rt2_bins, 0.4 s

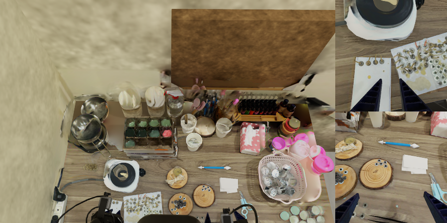R 236 -229 107, 79 10 -60, 16 -99 4, 103. L 239 203 76, 56 -15 -81, -15 -99 8, 30. Camera 67 -28 1336, 45 2 -89, 2 -100 -1

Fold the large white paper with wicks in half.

0 128 128 128 128 128 128 0 129 112 107 120 193 123 192
